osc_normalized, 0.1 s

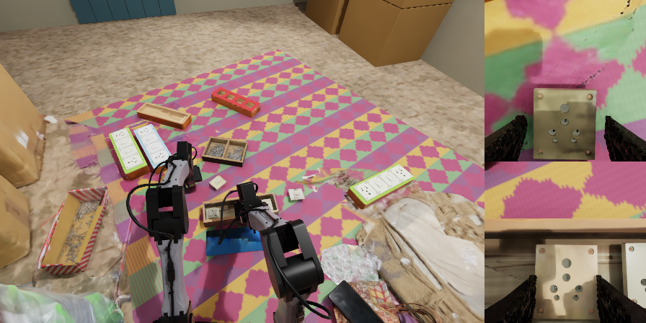R 410 -28 43, 54 8 -83, 16 -99 1, 51. L 551 231 28, 37 13 -92, 34 -94 0, 69. Camera -59 -20 881, 65 1 -76, 3 -100 0

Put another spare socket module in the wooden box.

[0.003, -0.003, 0.001, -0.002, -0.004, 0.000, 0.00, 0.000, 0.000, 0.000, 0.000, 0.000, 0.000, -0.48]
